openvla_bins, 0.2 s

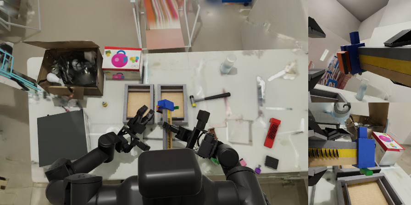R 69 108 1120, -67 -30 68, 64 25 73, 50. L -27 36 1188, 60 -80 -2, 46 33 83, 58. Camera 1308, -1 -33 -94

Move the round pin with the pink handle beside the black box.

121 130 133 136 132 112 21 117 118 126 125 112 129 140
